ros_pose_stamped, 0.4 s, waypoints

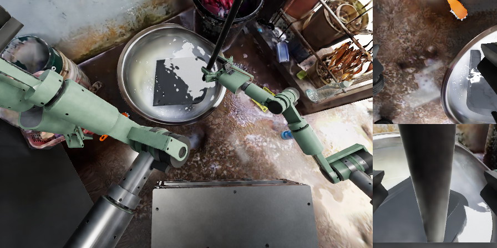R 694 46 261, 70 59 -40, 64 -77 -1, 75. L 397 452 401, -2 -3 -100, 100 3 -2, 75. Camera 312 200 896, 17 -8 -98, 0 -100 8
right_pose: {position: {x: 0.6942, y: 0.0457, z: 0.2611}, orientation: {x: -0.789, y: -0.282, z: -0.512, w: 0.188}}
right_gripper: {position: 0.0754}
left_pose: {position: {x: 0.3974, y: 0.4518, z: 0.4013}, orientation: {x: 0.697, y: 0.717, z: -0.015, w: 0.003}}
left_gripper: {position: 0.0754}

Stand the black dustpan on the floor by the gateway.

right_pose: {position: {x: 0.6943, y: 0.0459, z: 0.2615}, orientation: {x: -0.788, y: -0.282, z: -0.515, w: 0.188}}
right_gripper: {position: 0.0092}
left_pose: {position: {x: 0.3974, y: 0.4519, z: 0.4013}, orientation: {x: 0.697, y: 0.717, z: -0.015, w: 0.003}}
